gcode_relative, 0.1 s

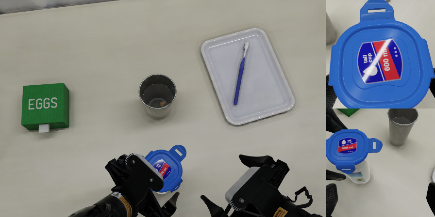R 153 -110 237, 57 45 -69, 61 -79 -1, 98. L 185 21 148, 39 -51 -76, -79 -61 0, 99. Camera 90 17 914, 31 -4 -95, -13 -99 0

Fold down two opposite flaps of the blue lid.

T1 G91 G1 X0.0 Y0.0 Z0.0 A0.0 B0.0 C0.0 S99.4
T2 G91 G1 X-0.3 Y-0.4 Z0.2 A-0.1 B0.0 C-0.2 S93.5
